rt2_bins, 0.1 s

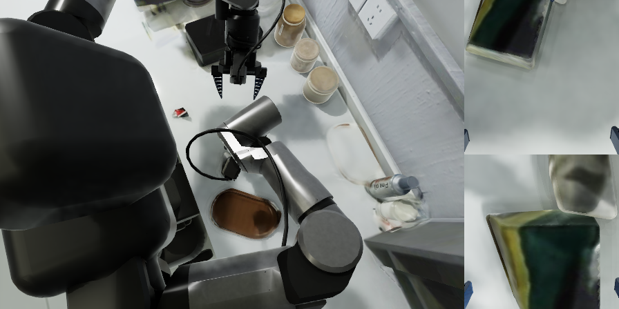R 297 29 68, 10 9 -99, -69 73 0, 100. L 331 184 93, -25 -54 -81, -91 41 1, 97. Camera 174 -158 825, 9 23 -97, 93 -37 0

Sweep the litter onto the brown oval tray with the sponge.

0 128 125 132 128 128 116 0 128 128 128 128 128 128 9
